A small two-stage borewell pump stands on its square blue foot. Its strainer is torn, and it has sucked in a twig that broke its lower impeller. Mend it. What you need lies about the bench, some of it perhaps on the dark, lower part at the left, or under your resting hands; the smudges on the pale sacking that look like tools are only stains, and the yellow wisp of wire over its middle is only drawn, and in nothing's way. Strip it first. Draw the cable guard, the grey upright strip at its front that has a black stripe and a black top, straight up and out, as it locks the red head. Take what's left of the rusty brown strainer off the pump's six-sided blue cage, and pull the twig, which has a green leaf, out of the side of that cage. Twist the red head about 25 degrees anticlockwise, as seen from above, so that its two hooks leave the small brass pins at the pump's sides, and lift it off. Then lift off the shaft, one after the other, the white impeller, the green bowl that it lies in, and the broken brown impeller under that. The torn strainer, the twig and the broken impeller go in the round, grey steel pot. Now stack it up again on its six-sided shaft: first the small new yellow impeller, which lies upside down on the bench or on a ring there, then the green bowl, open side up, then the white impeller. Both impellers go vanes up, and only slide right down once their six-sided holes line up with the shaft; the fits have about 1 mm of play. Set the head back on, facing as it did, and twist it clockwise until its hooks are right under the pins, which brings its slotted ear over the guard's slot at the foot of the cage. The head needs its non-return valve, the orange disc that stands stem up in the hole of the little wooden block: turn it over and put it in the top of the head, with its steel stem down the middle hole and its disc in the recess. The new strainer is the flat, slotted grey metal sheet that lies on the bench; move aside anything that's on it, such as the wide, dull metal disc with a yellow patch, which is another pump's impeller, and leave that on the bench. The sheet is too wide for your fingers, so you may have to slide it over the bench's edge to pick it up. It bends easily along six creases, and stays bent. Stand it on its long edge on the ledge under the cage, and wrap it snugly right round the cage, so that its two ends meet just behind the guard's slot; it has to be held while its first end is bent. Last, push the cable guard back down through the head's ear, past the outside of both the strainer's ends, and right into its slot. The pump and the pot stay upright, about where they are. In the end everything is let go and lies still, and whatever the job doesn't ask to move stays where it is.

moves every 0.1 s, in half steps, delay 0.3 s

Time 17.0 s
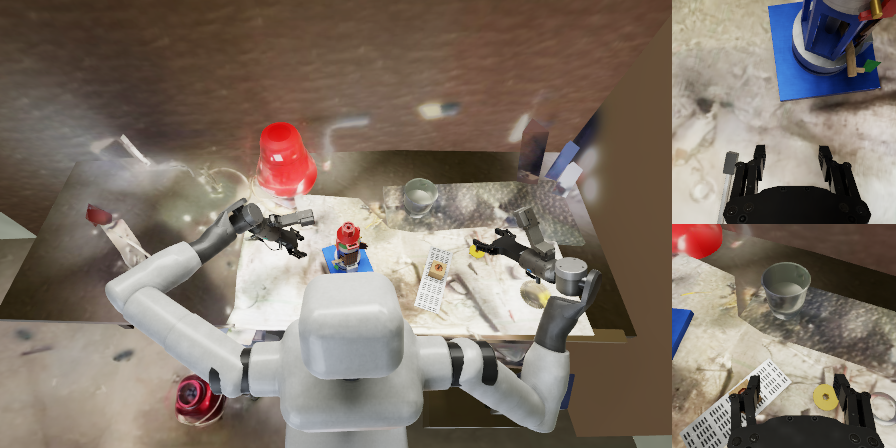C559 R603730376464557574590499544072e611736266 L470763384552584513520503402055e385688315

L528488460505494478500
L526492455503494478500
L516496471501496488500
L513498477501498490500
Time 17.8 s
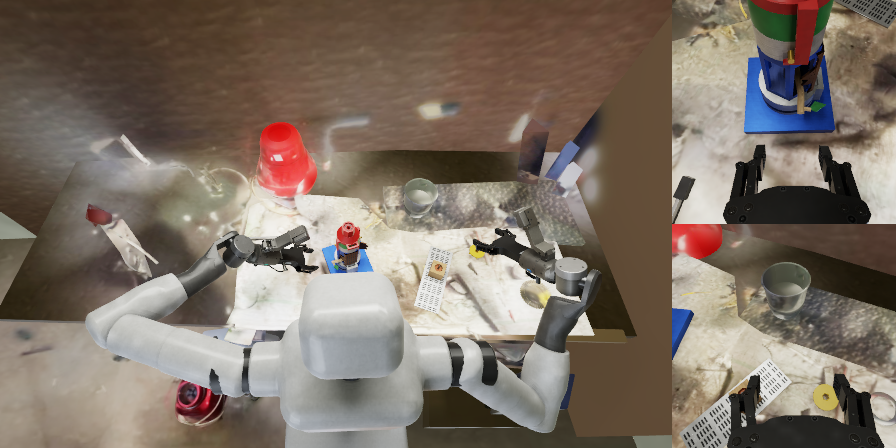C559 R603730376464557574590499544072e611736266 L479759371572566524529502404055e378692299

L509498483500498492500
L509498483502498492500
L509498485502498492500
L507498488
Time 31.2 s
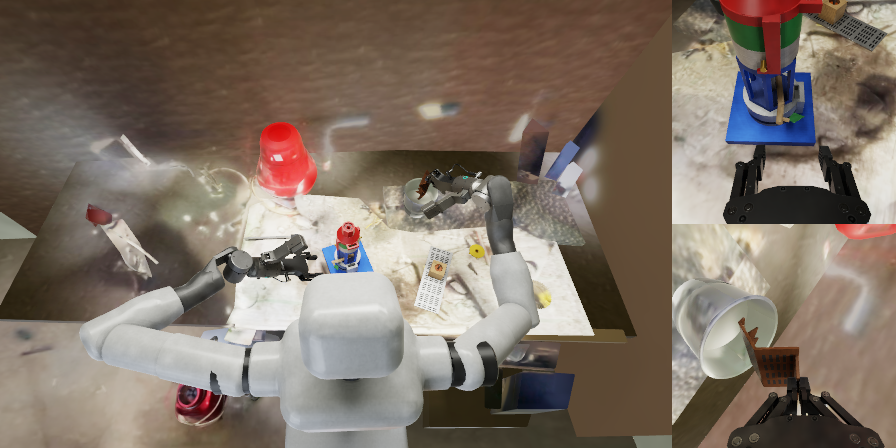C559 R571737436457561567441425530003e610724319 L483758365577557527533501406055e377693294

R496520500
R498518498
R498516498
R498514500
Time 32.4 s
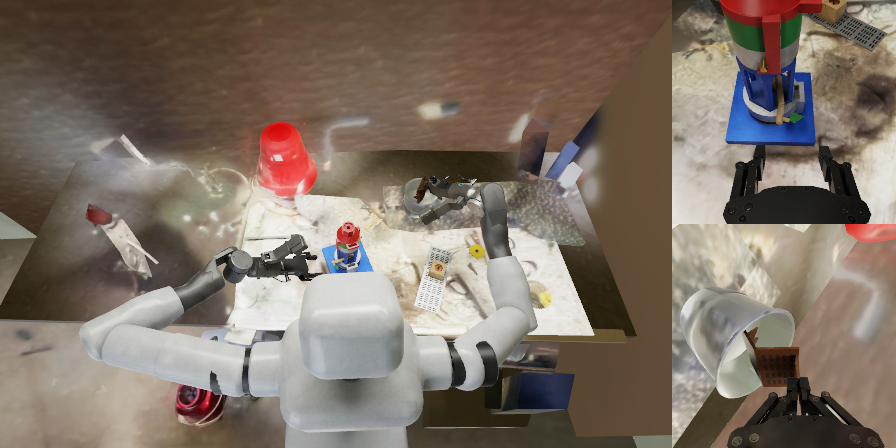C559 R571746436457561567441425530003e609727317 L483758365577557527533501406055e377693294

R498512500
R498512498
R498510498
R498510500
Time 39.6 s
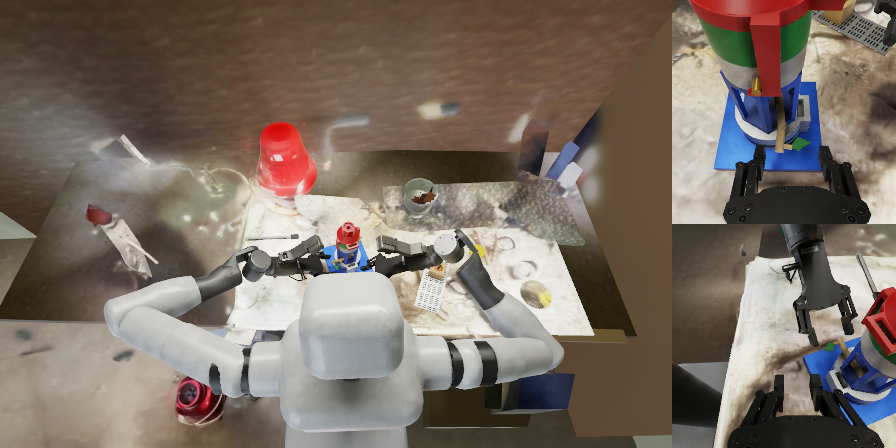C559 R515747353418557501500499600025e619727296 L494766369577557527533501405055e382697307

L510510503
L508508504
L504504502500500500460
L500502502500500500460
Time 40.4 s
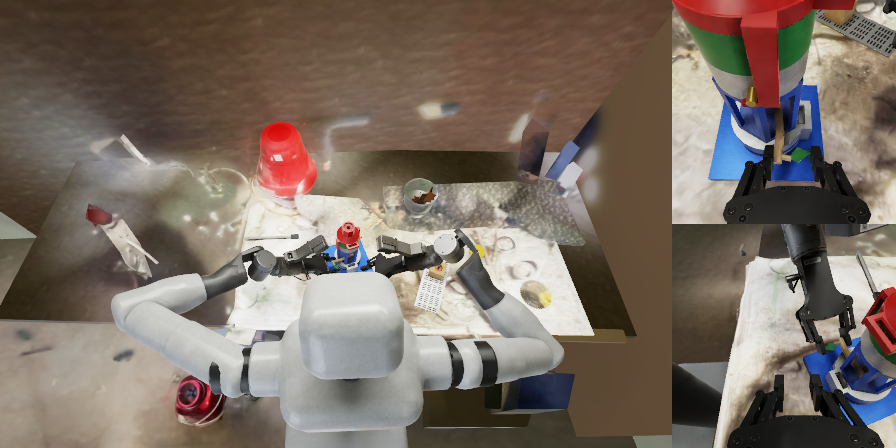C559 R515747353418557501500499600025e619727296 L497768370577557527533501405037e383699310

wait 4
L475502491
L451500483
L439500479
L441500479
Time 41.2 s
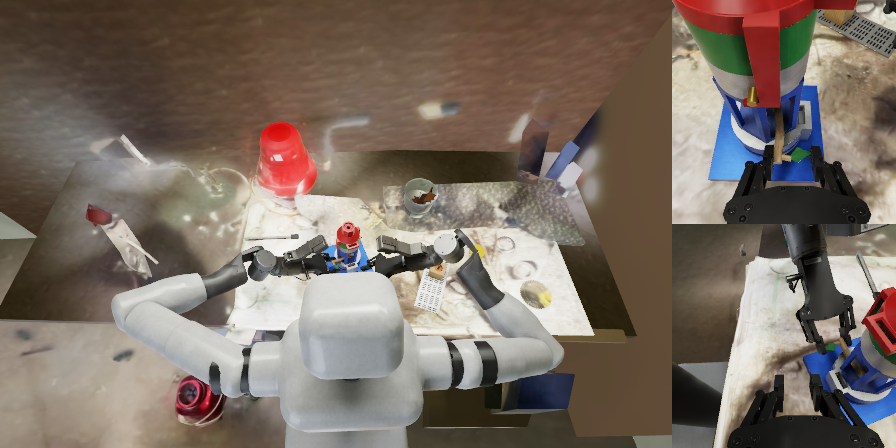C559 R515747353418557501500499600025e619727296 L496768370578557527532501405037e383698309

L458484472500504500490
L474470465500510500490
L512442457502520500490
L541422452502526500490
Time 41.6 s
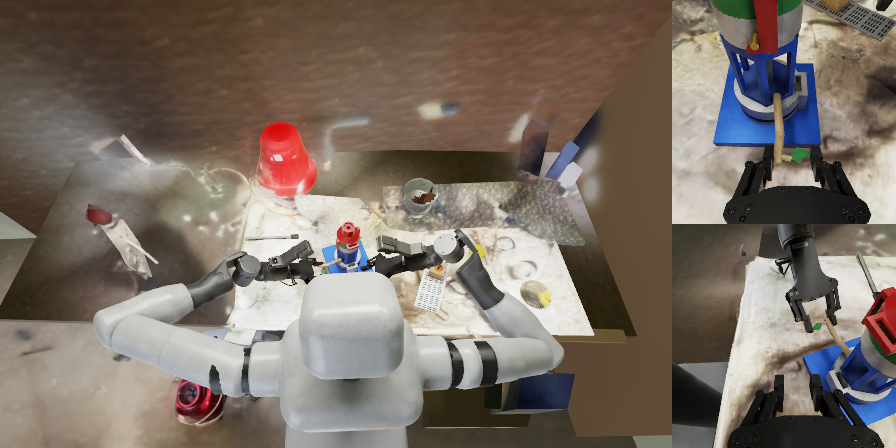C559 R515747353418557501500499600025e619727296 L487768366578557527532500405037e379696300

L559412449502530500490
L561414449502532500490
L556440469504522498490
L545470490504508498490
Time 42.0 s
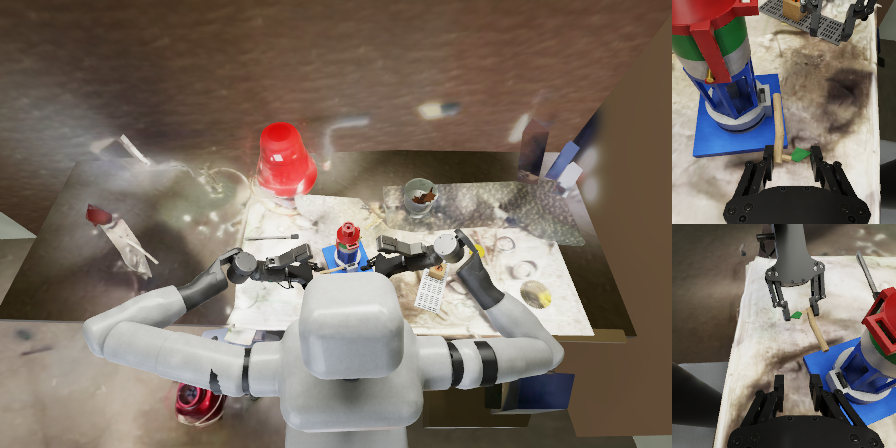C559 R515747353418557501500499600025e619727296 L488759356580558516520499402037e377693295

L536486494e509512526
L524488495500502500490e507512516
L520494497
L520496501
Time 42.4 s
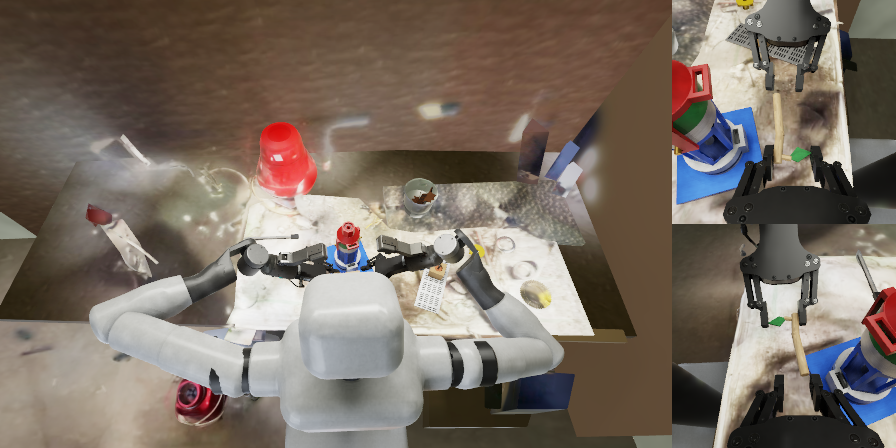C559 R515747353418557501500499600025e619727296 L499748349582558505505500400037e379692302

L518498501
L514498501
L514498501
L516498501
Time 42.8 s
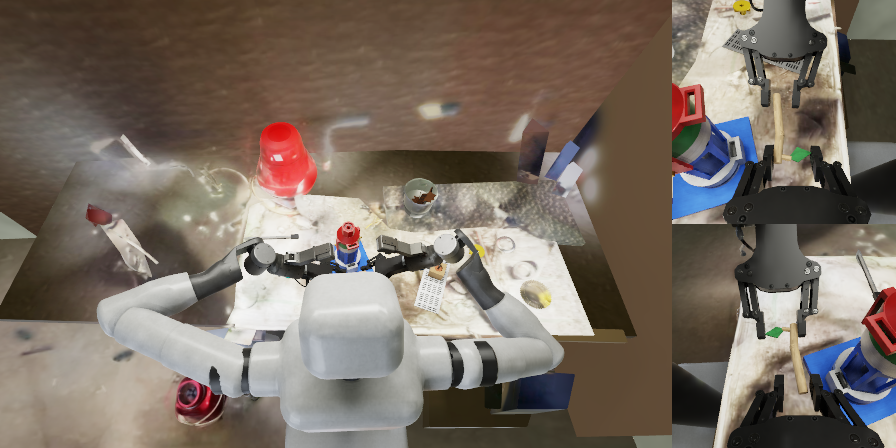C559 R515747353418557501500499600025e619727296 L503747349582558504504500400037e381693306

L514498501
L508498502
hold
hold
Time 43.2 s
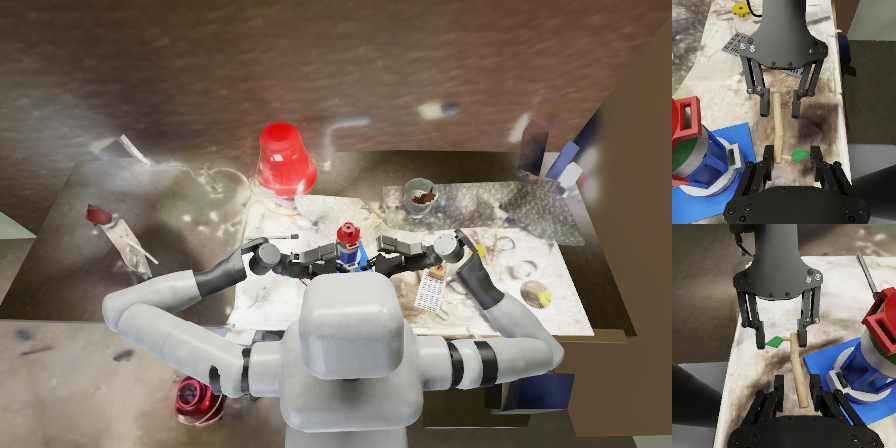C559 R515747353418557501500499600025e619727296 L506747349582558504504500400037e382694308

hold
R500500500500500500474
R500500500500500500474
R500500498500498500486
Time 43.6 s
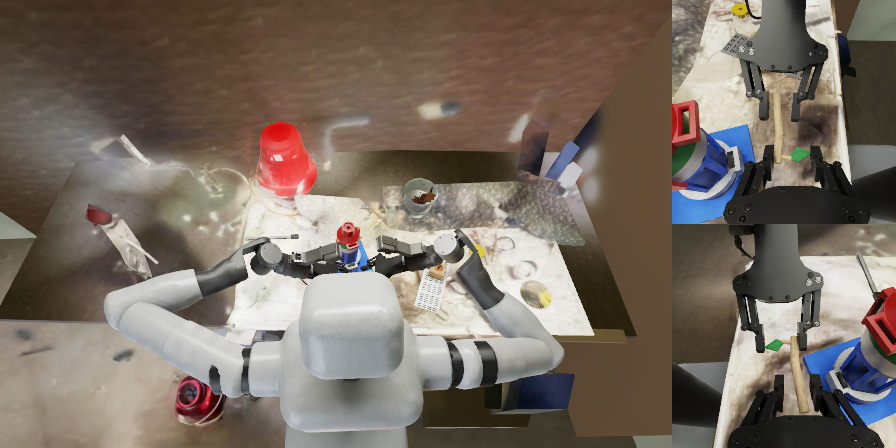C559 R515747353418557501500499600025e619727296 L507747349582557504504500400037e382694309

R500500498500498500490
R500500498498500500490
R500500498498500500490
hold
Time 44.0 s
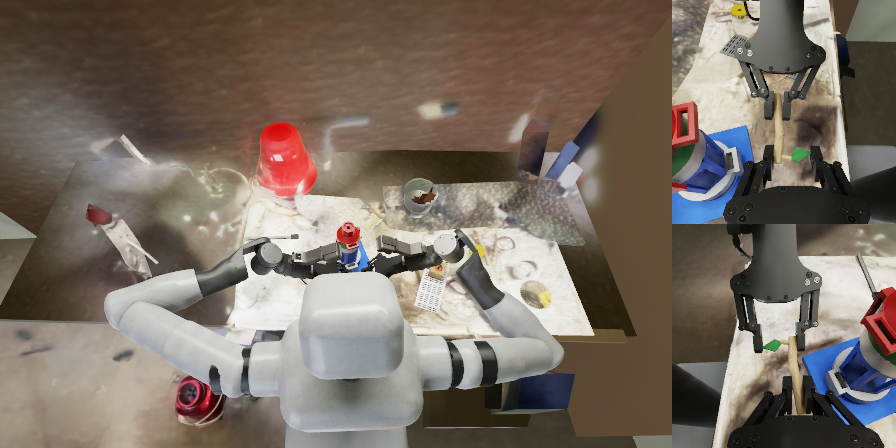C559 R515747353418557501500499600011e619727296 L507746349582557503504500400037e382694309

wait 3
L498500502500500500514
L498500502500500500514
L500500500500500500511
R502500504502500500493 L504498492
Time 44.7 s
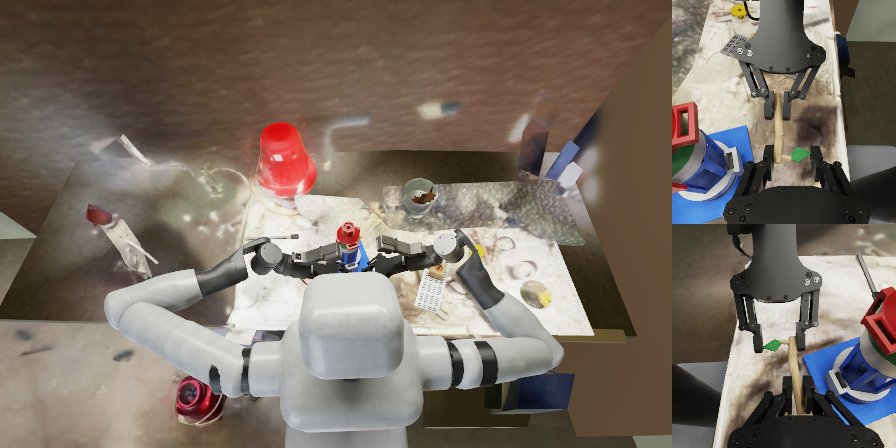C559 R515747353418557501500499600011e619727296 L507746349582557503504500400038e382694309

R502500504502500500493 L503498490
R502500502500500500493 L503498490
R502502502 L503498490
L466474494
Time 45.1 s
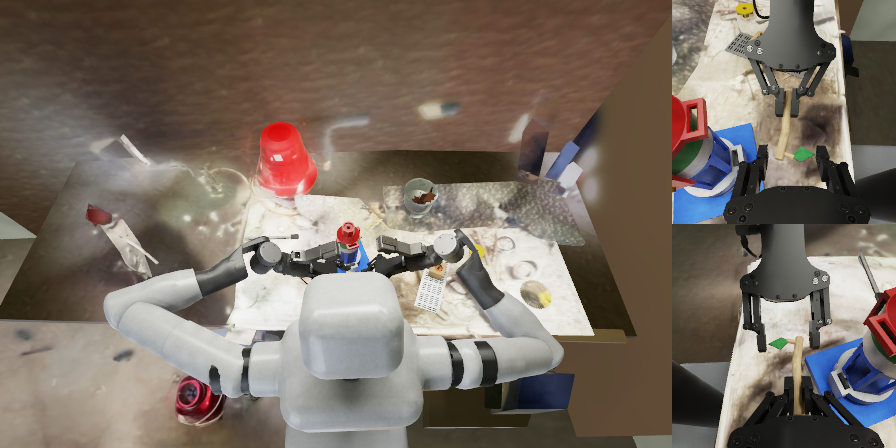C559 R514747352418557500499500600008e619727296 L507747350582558505505501400049e382694309

L428450498500502500500
L444432543502486500500
L478424571502476500500
L492420583502476500500
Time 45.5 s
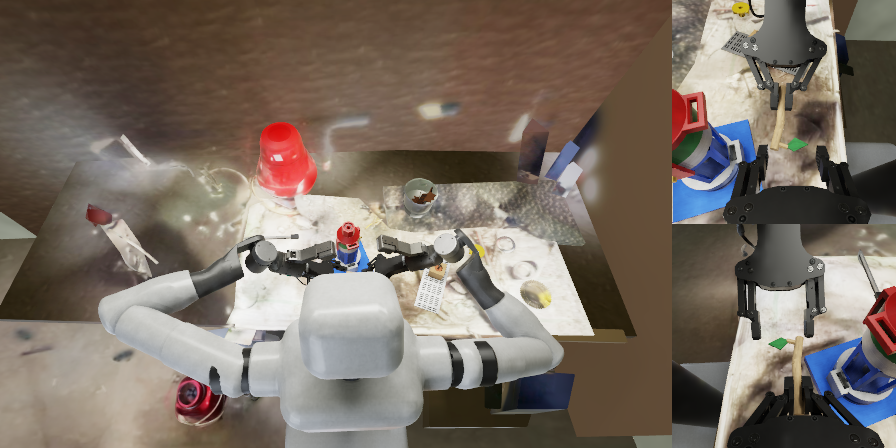C559 R515747353418557500500500600008e619727296 L504745349582558503504499400049e381693306

L496420582502478500500
L497422584504478500500
L497422584502478498500
L501452546502488498500
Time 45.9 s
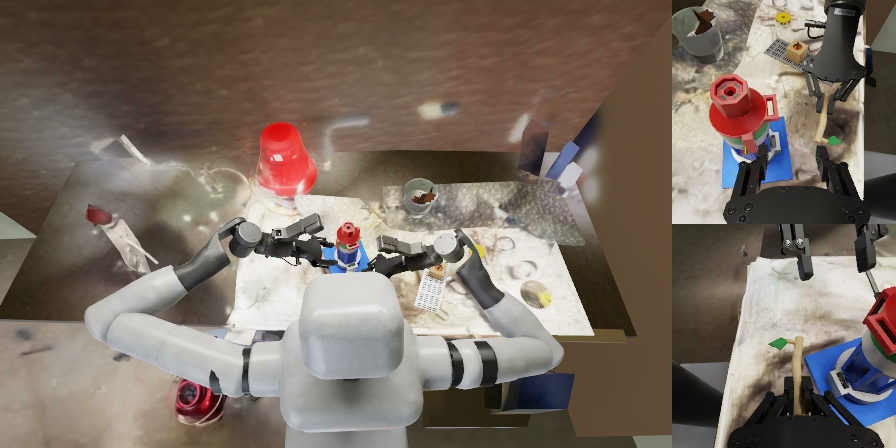C559 R515747353418557500500500600008e619727296 L496731362580558515519499402049e379689302

L505482512e505508510
L506500494e502510504
L508502492
L506502492
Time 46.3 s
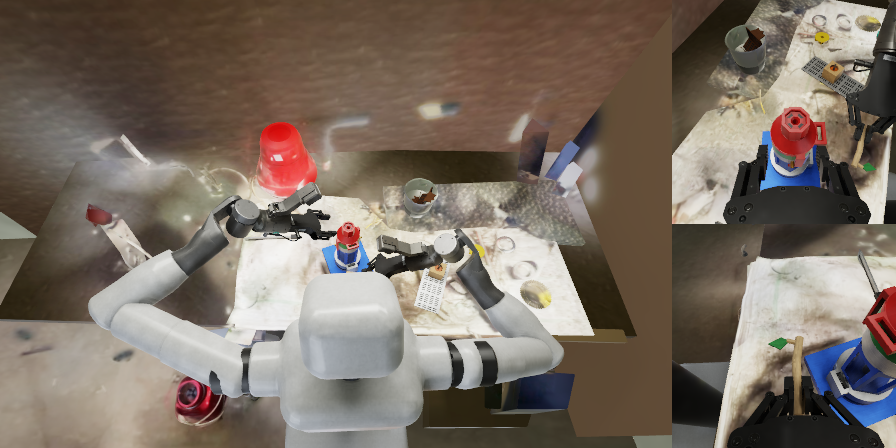C559 R515747353418557500500500600008e619727296 L494717378577557528533501406049e381686307

L506502494
L506502494
L506502494
L506502494
L506502494
L504502494
L504502496
L502500496
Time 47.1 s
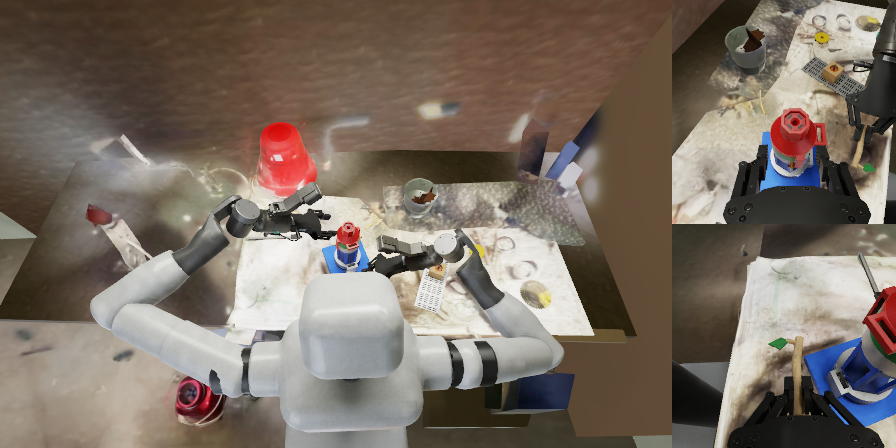C559 R515747353418557500500500600008e619727296 L494717378577557528533501406049e381687308

hold
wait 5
R500462500
R500424500
R498402500
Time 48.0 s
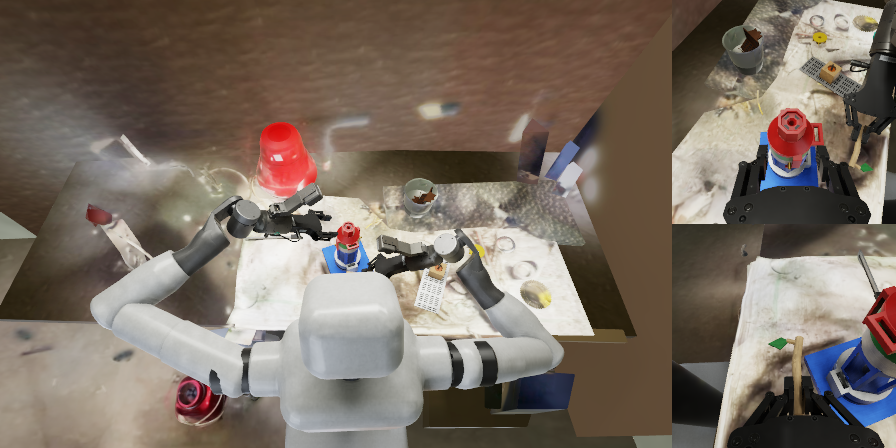C559 R515747353418557500500500600008e619727297 L495717377577557527532501405049e381687308

R498404500e510462540
R496404500e512452541
R500408504
R498408502
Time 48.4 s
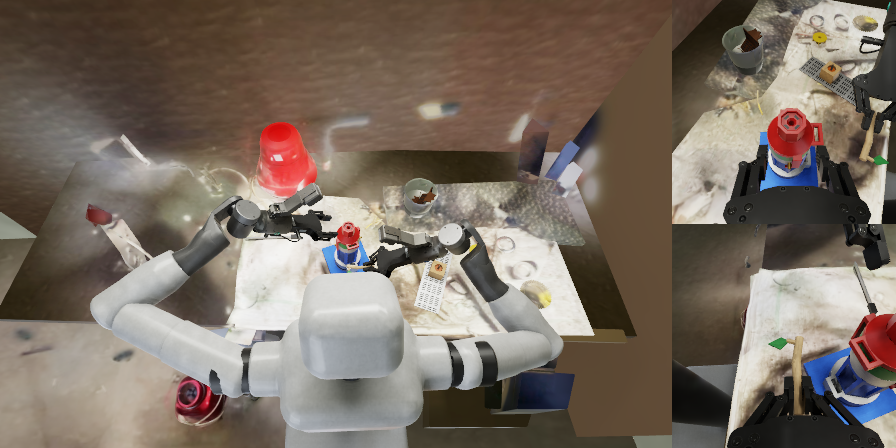C559 R515733353418557499500501600008e619724302 L495717377577557527532501405049e381687308

R498406500
R498442500e505464524
R498480502e508476504
hold
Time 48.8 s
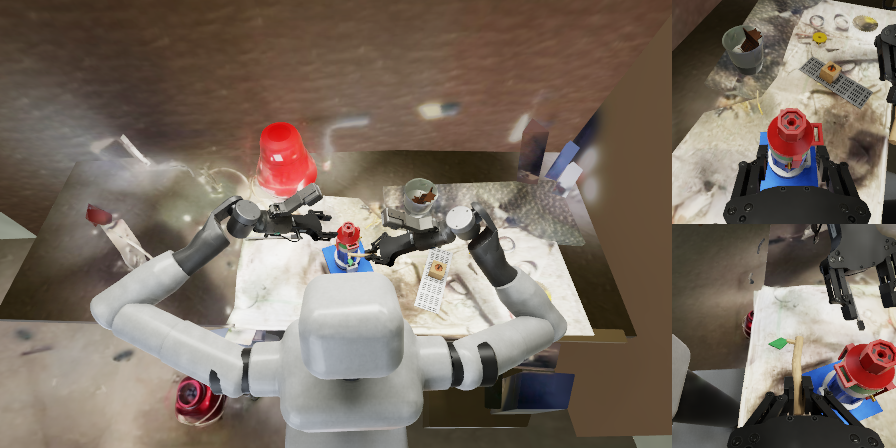C559 R515714353418558500500500600008e620717310 L495717377577557527532501405049e381687308

hold
hold
R498500508500502500493e498500502
R502502528498508500493e496500508
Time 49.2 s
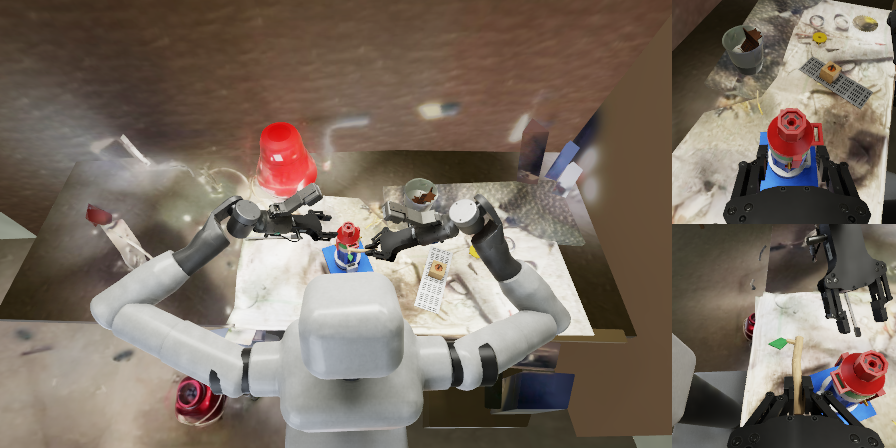C559 R515709353418557500499500600008e620713313 L495717377577557527532501405049e381687308

R507508556492514500493e493498516
R513516583488518499493e487496525
R518526605486524497493e484492533
R523536621484528495493e482488537
R531550632481532489493e478484543
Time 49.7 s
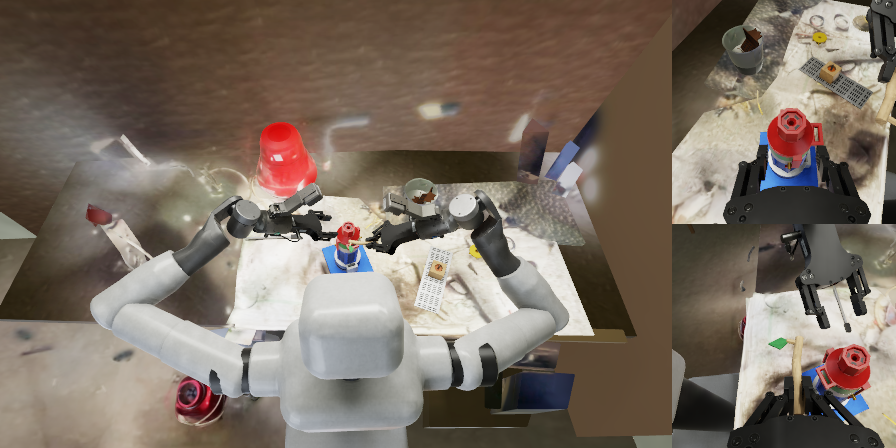C559 R516710358418557503505502600008e619713314 L495717377577557527532501405049e381687308

R544562638481534485493e476478545
R556572637481536481493e474474545
R569580634481540477493e474470545
R581580628483540475493e472466544
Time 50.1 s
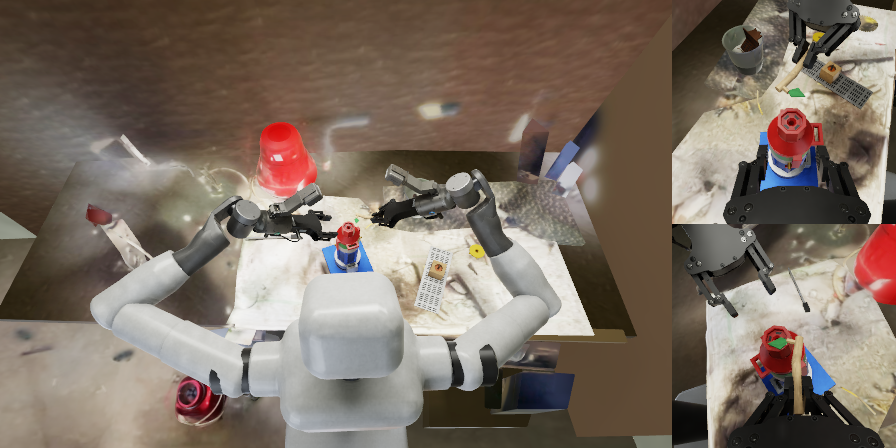C559 R522719386424563514528513595008e615710322 L495717377577557527532501405049e381687308

R596576617484538471493e472462542
R610566602486538469493e472460538
R617552588490538468493e476460531
R618540574492534468493e477462527
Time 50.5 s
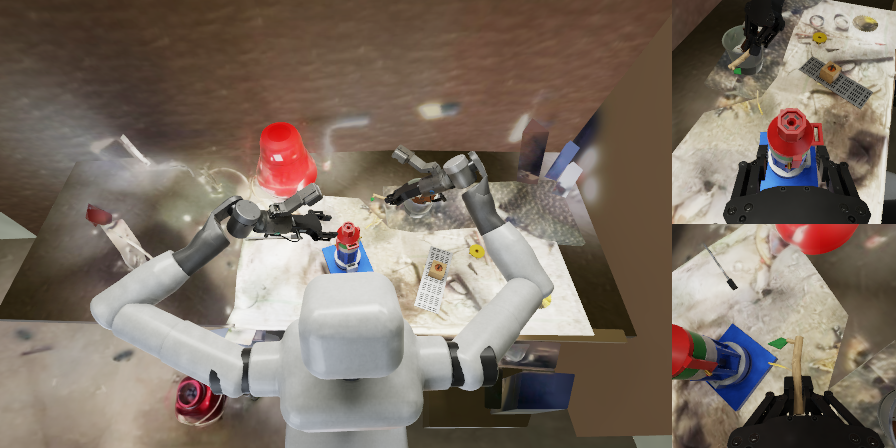C559 R537735413441577524556517581008e610703331 L495717377577557527532501405049e381687308

R609526558494530472493e479466523
R592512543497526478493e483472517
R572504528499518482493e489478511
R543500516499510488493e492486508
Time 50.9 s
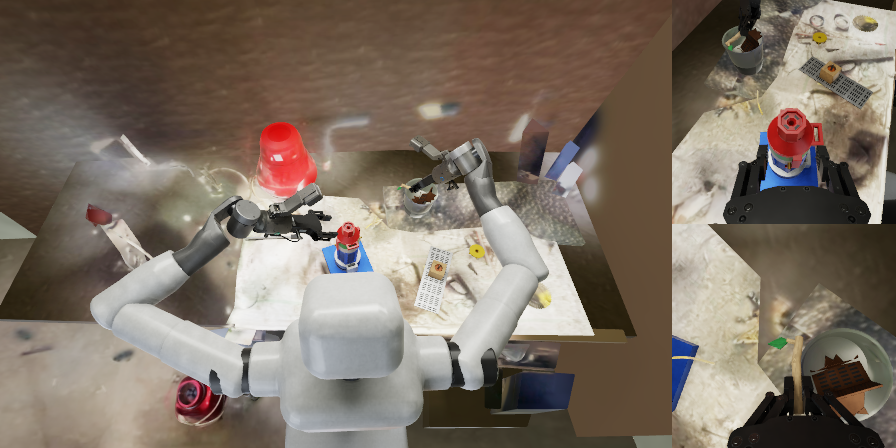C559 R559745429464589530575508565008e606696337 L495717377577557527532501405049e381687308

R514500505500504496493e494494504
hold
hold
hold
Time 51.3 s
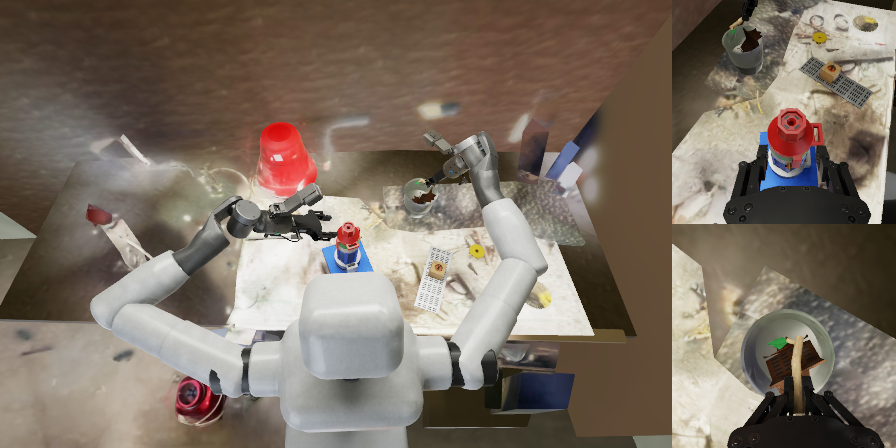C559 R574746436481593533584499554008e603692339 L495717377577557527532501405049e381687308

hold
R498504500
R498506500
R498510500
R498510502
R496508502
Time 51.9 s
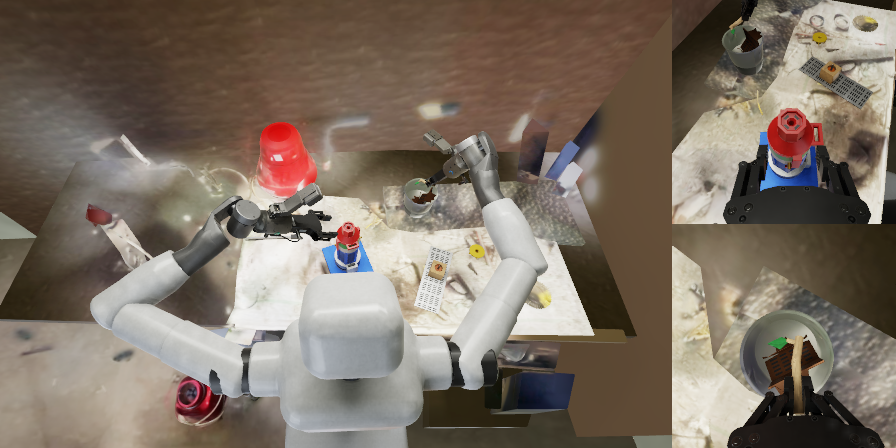C559 R574747436481593533584499554008e603692339 L495717377577557527532501405049e381687308

R496508502
R498510500
R498510500e500492502
R498508502e500488502
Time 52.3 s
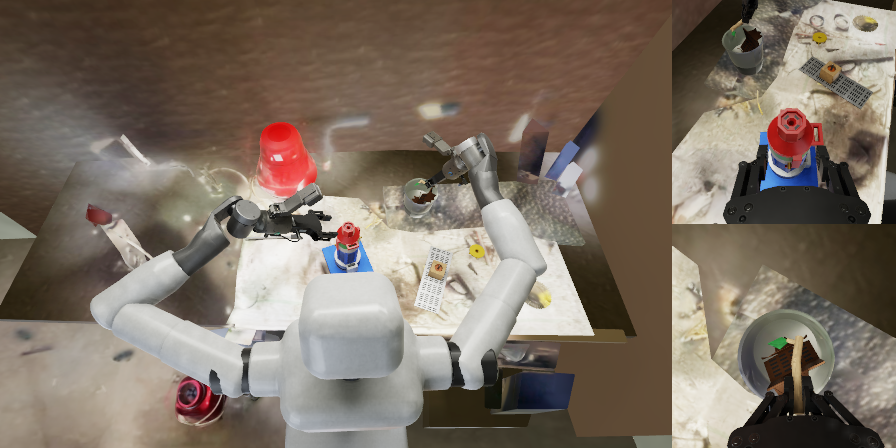C559 R574748436481593533584498554008e603692339 L495717377577557527532501405049e381687308

R506506502
R504508502
R500508502
R500510502
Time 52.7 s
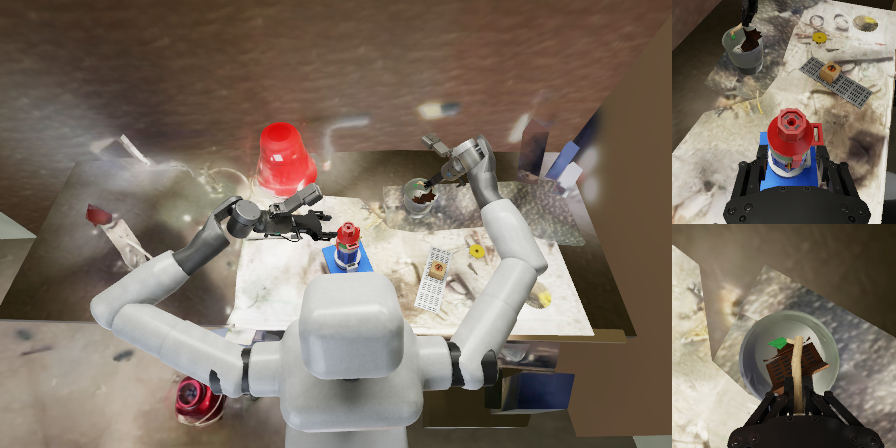C559 R574750436480593532584499554008e603692339 L495717377577557527532501405049e381687308

R500510502
R498510500
R496508500
R496508502e498490502
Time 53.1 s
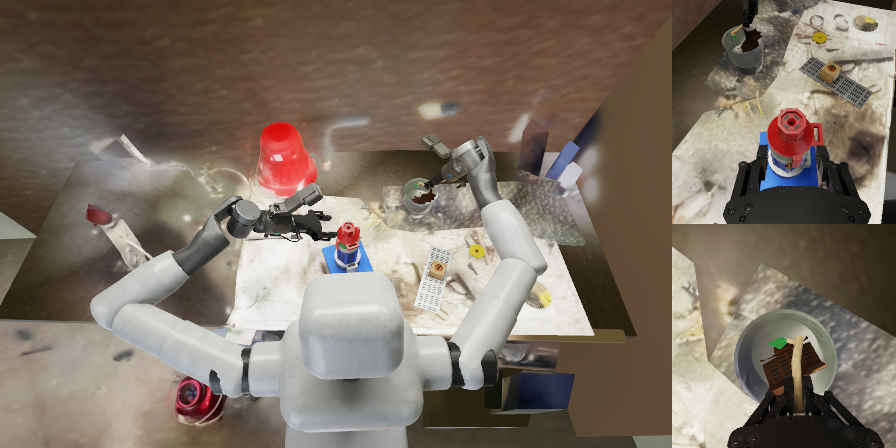C559 R574752437481593533584499554008e603692339 L495717377577557527532501405049e381687308

R496508502e498488502
R504508502
R502508502
R500508502
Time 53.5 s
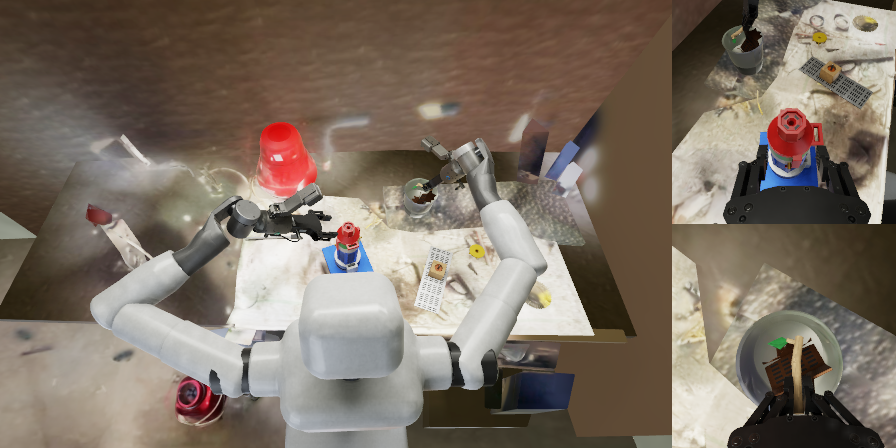C559 R573753437480592532584499554008e603692339 L495717377577557527532501405049e381687308

R498510500
R498510500
R496510502
R496508502e496490504
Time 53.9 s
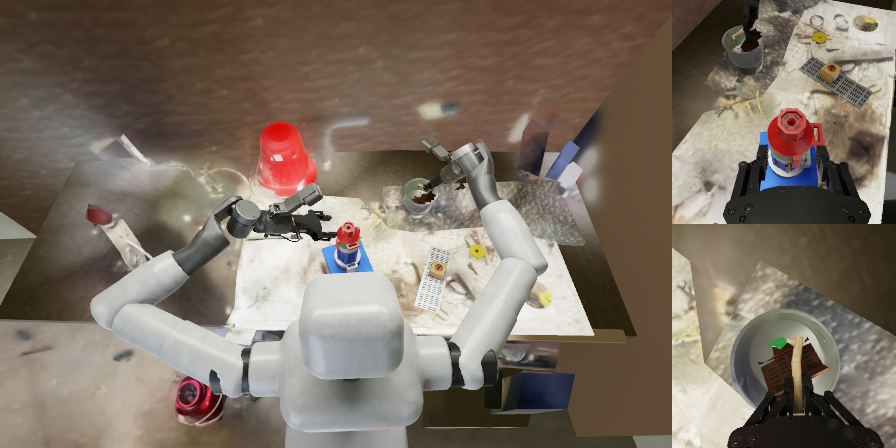C559 R574755437481593533584499554008e603692339 L495717377577557527532501405049e381687308

R496508502e496488504
R504508502
R502508502
R498508502
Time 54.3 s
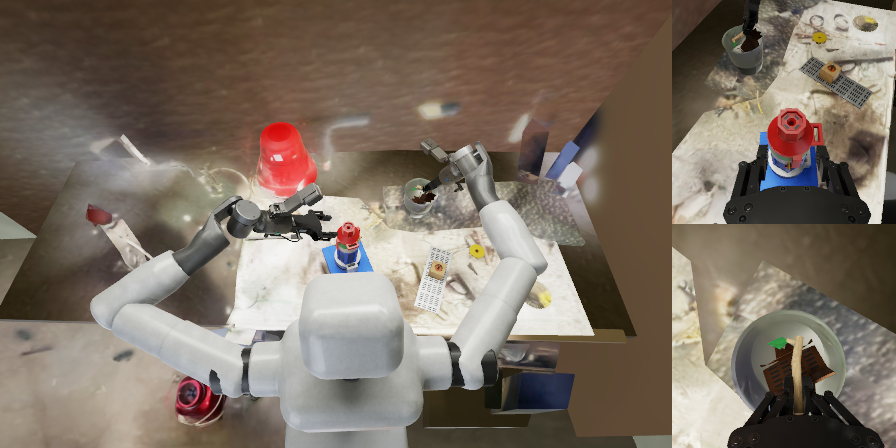C559 R574757437480592532584499554008e603692340 L495717377577557527532501405049e381687308

R498510502
R498506500
hold
hold
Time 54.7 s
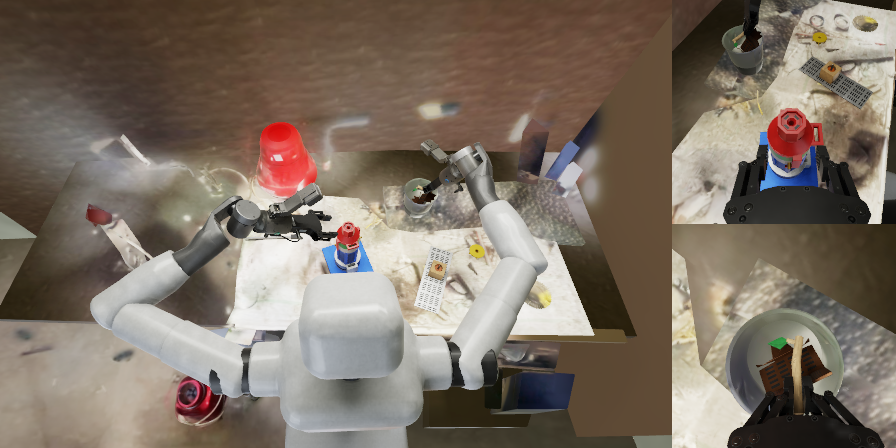C559 R574758437481593533584499554008e603691340 L495717377577557527532501405049e381687308

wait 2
R498502500500500500514
R498502500500500500512
R498502500498500500509
R500504498
R500504498
